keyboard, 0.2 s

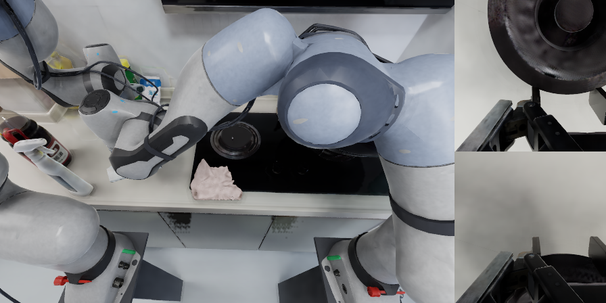R -297 621 391, -5 99 15, -93 0 -36, 52. L -348 631 527, 8 98 -19, -93 0 -38, 52. Camera 687, -1 81 59, 100 1 0

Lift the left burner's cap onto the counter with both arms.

R> a15 f8 s4 x1 L> a15 f8 s4
